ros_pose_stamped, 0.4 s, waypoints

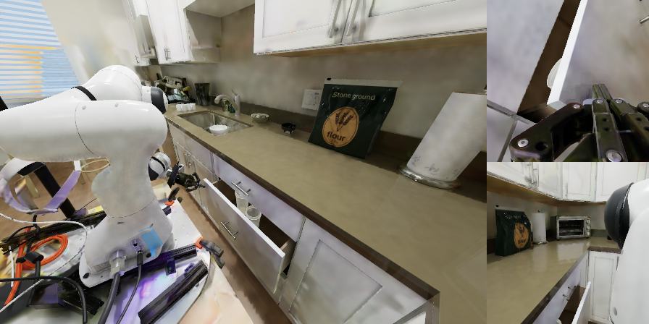R 310 289 260, 57 -79 -23, -62 -23 -75, 2. Camera 35 -418 855, 55 66 -51, 77 -64 0
pose: {position: {x: 0.3099, y: 0.2888, z: 0.2597}, orientation: {x: 0.483, y: -0.619, z: 0.620, w: 0.020}}
gripper: {position: 0.0020}

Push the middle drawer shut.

pose: {position: {x: 0.3642, y: 0.2839, z: 0.2497}, orientation: {x: 0.468, y: -0.605, z: 0.644, w: -0.012}}
